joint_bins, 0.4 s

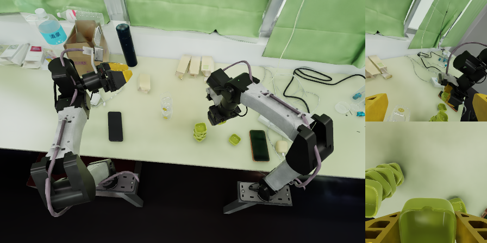R joints 39 94 81 -70 2 10, 250 -110 140, 11 5 -99, 49 -87 1, 43. L joints 18 63 45 18 78 -32, 297 233 334, 49 -87 0, -74 -42 52, 79. Camera -161 25 852, 48 1 -88, 7 -100 2

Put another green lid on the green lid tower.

151 140 156 113 125 106 88 128 128 128 128 128 128 213
